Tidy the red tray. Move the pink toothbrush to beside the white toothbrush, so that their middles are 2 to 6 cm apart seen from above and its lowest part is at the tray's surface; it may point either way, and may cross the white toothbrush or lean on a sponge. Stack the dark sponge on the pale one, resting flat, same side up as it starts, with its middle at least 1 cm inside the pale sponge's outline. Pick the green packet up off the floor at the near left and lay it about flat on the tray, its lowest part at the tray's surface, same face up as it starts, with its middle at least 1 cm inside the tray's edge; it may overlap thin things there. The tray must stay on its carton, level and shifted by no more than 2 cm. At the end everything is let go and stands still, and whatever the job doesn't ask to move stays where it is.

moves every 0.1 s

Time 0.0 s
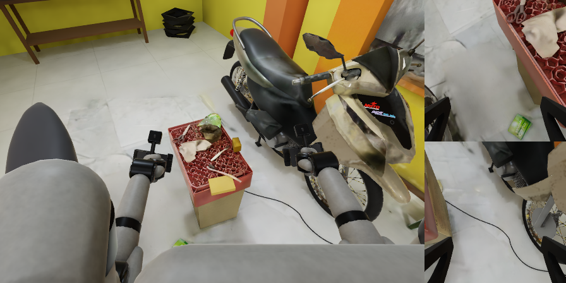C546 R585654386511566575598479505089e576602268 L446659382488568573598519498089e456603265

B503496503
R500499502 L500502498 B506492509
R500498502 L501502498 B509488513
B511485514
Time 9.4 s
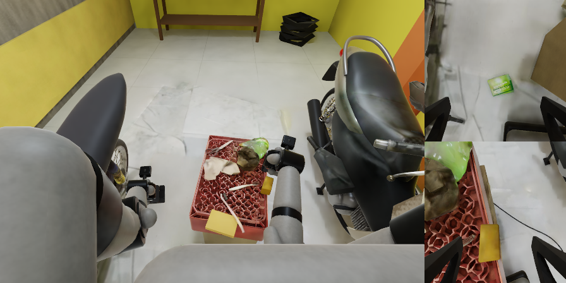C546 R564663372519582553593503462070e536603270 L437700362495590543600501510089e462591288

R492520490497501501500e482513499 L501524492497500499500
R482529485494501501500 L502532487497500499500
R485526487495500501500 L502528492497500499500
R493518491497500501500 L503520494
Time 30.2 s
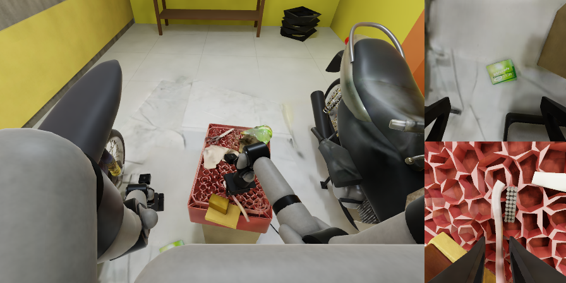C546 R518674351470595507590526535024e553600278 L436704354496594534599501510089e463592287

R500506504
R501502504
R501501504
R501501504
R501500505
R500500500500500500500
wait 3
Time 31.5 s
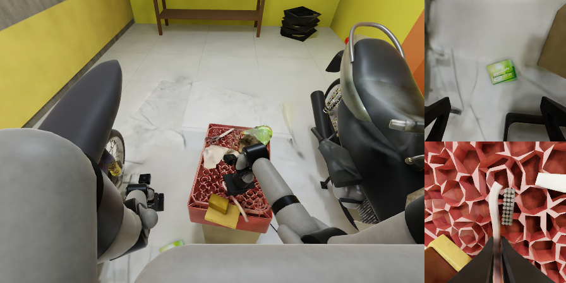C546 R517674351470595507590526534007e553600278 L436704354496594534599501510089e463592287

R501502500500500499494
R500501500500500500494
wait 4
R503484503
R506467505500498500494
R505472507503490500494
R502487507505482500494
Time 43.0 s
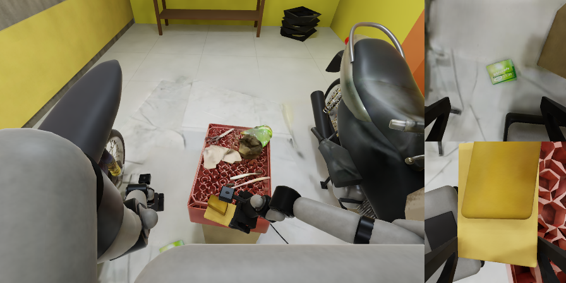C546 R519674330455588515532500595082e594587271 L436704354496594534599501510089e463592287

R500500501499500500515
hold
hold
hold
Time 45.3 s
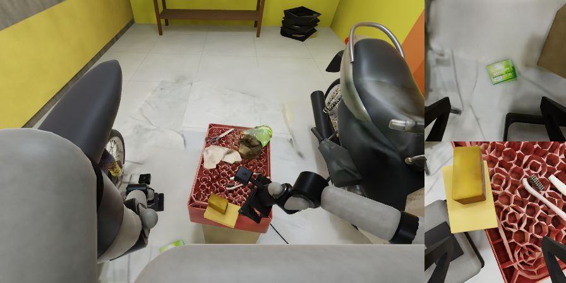C546 R528655334456585529550496587089e605580266 L436704354496594534599501510089e462592287

R519492505503520502500
R522494506503520502500
R523495506504519503500
R525500504504519503500
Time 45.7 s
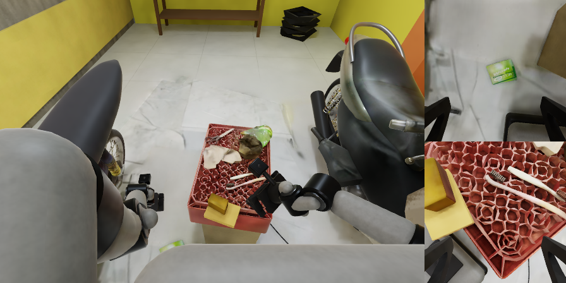C546 R537651339463581546572494569089e607583259 L436704354496594534599501510089e463592287

R525501505504519503500
R526502505504519503500e492521470
R528502506504520503500e487525468
R527505504503520503500
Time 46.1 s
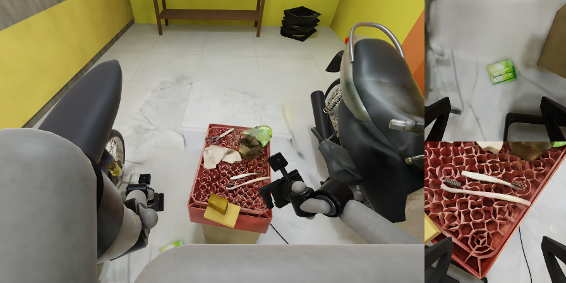C546 R550649344476575562590493543089e604590248 L436704354496594534599501510089e463592287

R524507501502519504500
R527504506505520504500e475525472
R528504507505520504500e467529470
R523510502504520504500
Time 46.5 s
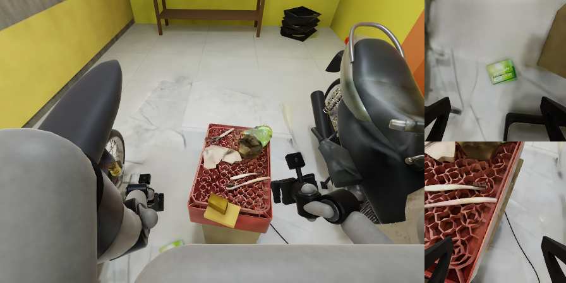C546 R562650347491570571598496517089e595599239 L436704354496594534599501510089e463592287

R521512501503519504500
R528516502504518502500 L502514499500506501500
R519511501503510501500e473528487 L501516500499506500500
R518516500502509501500e475533489 L504527497499508500500
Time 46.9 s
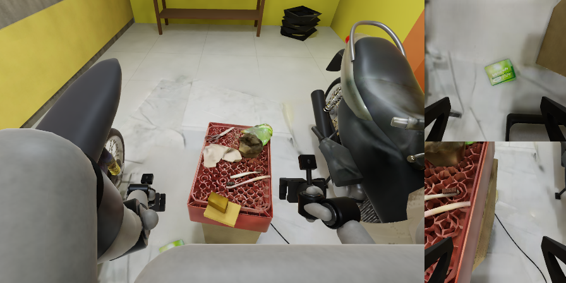C546 R571650349503566575600499497089e583605233 L438704354498594534600500504089e463592287

R510512499501506501500 L498520499498505501500
R510512499501505500500 L499517499498504500500e503518501
R514519498502504499500 L501521498498505500491e503520501
R525528498502505499500e480531491 L504526501499507500491
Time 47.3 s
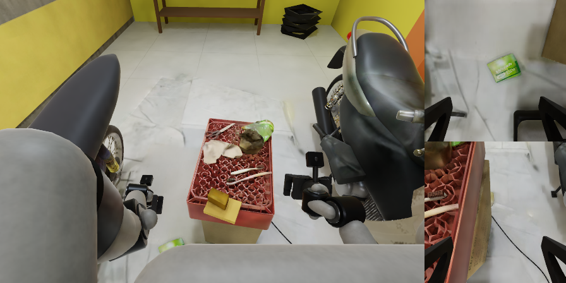C546 R576647349507564577600499491089e579606232 L437705353499595531600502497083e462592287

R528534497502506499500e475537490 L507530503499509500495
R517529495501505500500 L503523502500507500500
R514530495502504500500 L503524502500507500495
R520532496503504499500e484529494 L503526502499508501495
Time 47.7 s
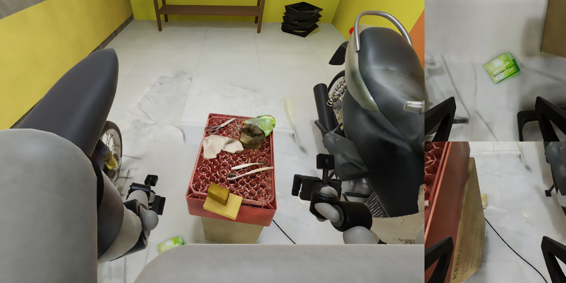C546 R584649349512561578599500486089e573608229 L439705353502595530599502487077e463592287

R524538494502505499500e481534495 L501530501499509501500
R514532494501504500500 L502525500499506500500
R513532496501504499500 L503525500499507500495
R516534498502505499500 L502526501499508501495
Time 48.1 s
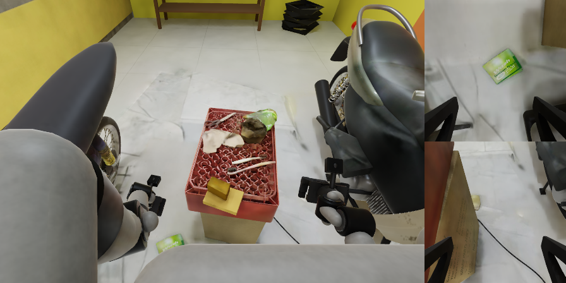C546 R590651348516559579598500480089e568609229 L441706353505596528597502477072e463592286

R520541497502505499500e484533501 L501530501499509501500
R514531498502504499500e483527501 L500524501499507501500
R509532498 L501525501499507500495
R509536500 L502528501499509500495
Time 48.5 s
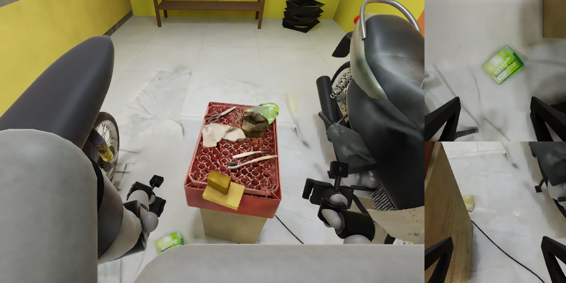C546 R594654348519557580597500476089e564610229 L441706353507596526594502467068e463592286

R512542500 L502531500500510501500
R508527501 L502524500499505500500
R505525503e493525504 L502525500499506500495
R505531505e492527506 L501526500500509501495
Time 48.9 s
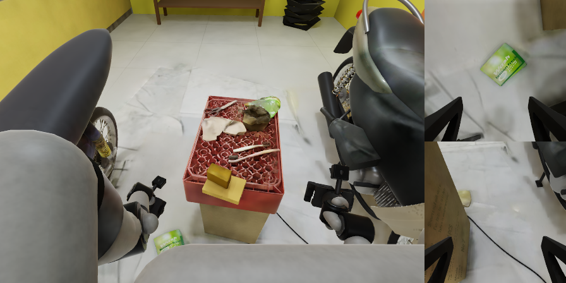C546 R596658348519558579597500476089e564610231 L443706352509597524591502458063e463593286

R504525503 L500521501499506501500
R504527501 L499523500498506501500e503523501
R504530503 L500527500498508501494e504527500
R504540504 L503531499500510501494
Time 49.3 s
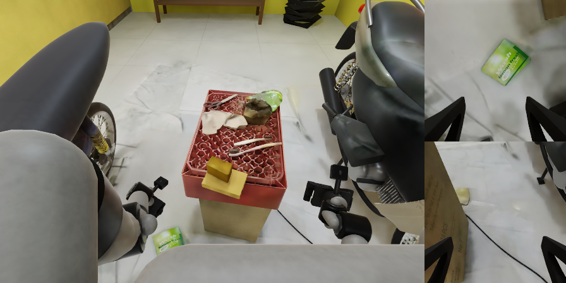C546 R597660349520558579597500476089e563610233 L442706352509597521586504449058e462593286

R503529502 L502522502500505500500
R502525504 L504524500498506499500
R502529506 L503527501498508500495
R503539506 L504531501500509501495
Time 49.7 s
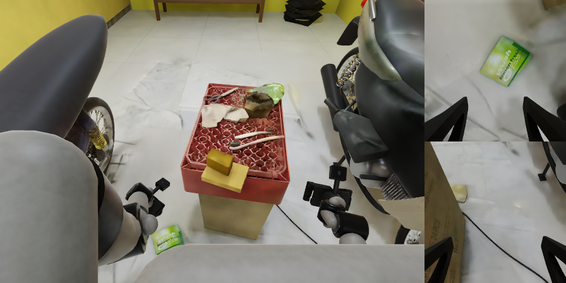C546 R598663351520558579597500475089e563611235 L443707351510598519580504440053e462593286

R502529501 L504523504499506500500
R502526502 L504525502498506499500
R502530505 L504528502499508500495
R502543504 L505531500500510501495
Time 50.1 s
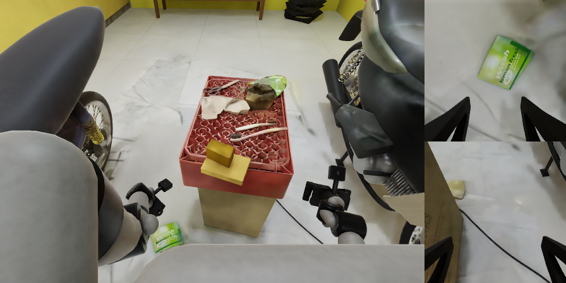C546 R599665352520558579597500475089e563611237 L444707351511598516574503433048e463593286

R502530502 L503522503499506500500
R501525504 L502523502498506500500
R501529506e496528506 L502526501499508501495
R501525503e495524504 L502521502499506500495
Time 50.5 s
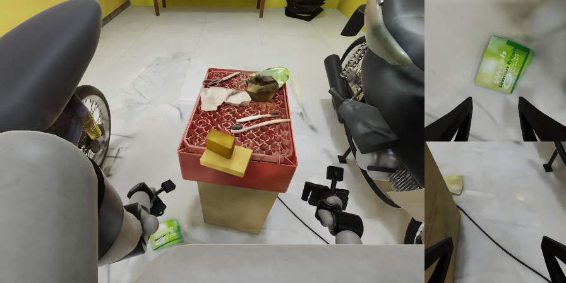C546 R598667354520558579597500476089e563611239 L446707350513598513568501427044e463593286

R501529502 L501523503499507500500
R504532503 L499525501500509501500
R504526502 L499520502500506500500
R504528502 L498523502
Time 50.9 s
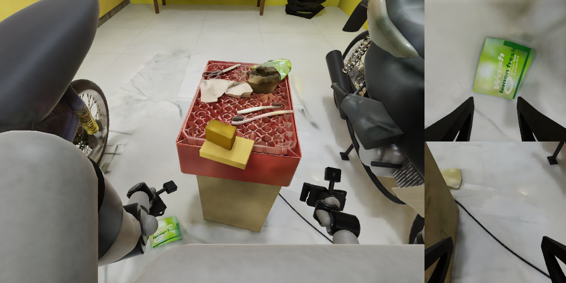C546 R598669355519558579597501476089e562611240 L447707350513598511562501421042e462593286

R504531504 L499526501
R504525503 L500520503
R503527501 L501522505500501500500
R504531504 L502526504
